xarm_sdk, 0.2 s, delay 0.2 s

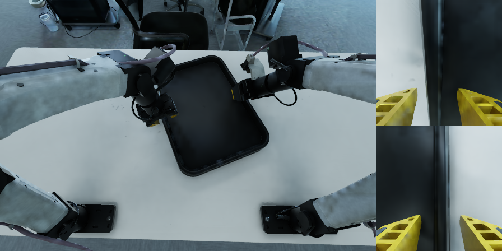R 402 -191 51, 35 36 -86, 36 -90 -23, 45. L 296 80 59, 5 -18 -98, 36 -91 19, 45. Camera 60 0 548, 39 0 -92, 0 -100 0
right.set_servo_cartesian([402.0, -190.7, 50.6, -164.8, -26.4, 14.9])
right.set_gripper_position(405)
left.set_servo_cartesian([296.0, 80.3, 59.5, 169.2, 1.3, 21.3])
left.set_gripper_position(405)

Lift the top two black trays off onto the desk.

right.set_servo_cartesian([400.6, -190.6, 49.4, -164.8, -25.9, 14.9])
right.set_gripper_position(398)
left.set_servo_cartesian([294.2, 82.2, 57.8, 170.0, 1.5, 21.3])
left.set_gripper_position(401)
